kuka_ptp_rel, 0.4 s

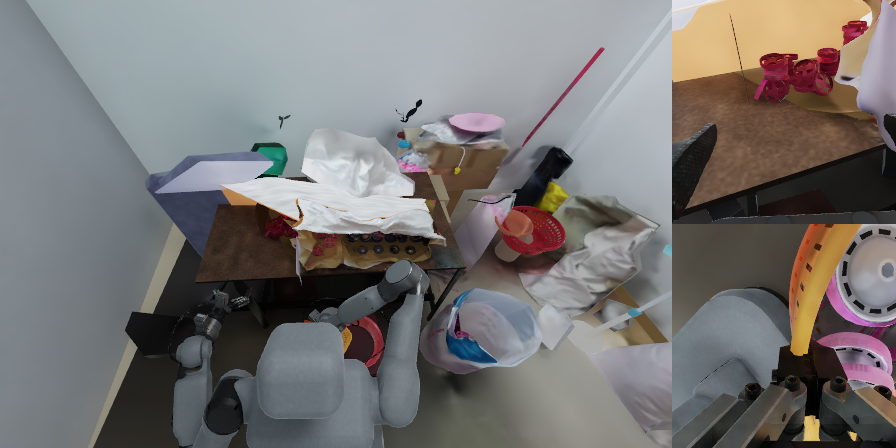R joints 33 73 -104 114 132 -20 24, 241 57 -88, -12 28 -95, 75 -60 -27, 3. L joints 97 -64 -72 -135 -38 32 25, 423 341 212, 95 -22 -24, -23 -97 -2, 100. Camera -77 -66 1216, 63 1 -78, 1 -100 -1

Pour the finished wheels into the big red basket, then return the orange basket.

R: PTP_REL {A1 -0.56, A2 -0.51, A3 0.63, A4 -0.10, A5 -0.29, A6 -0.58, A7 0.44}
R: GRIP(0.0)
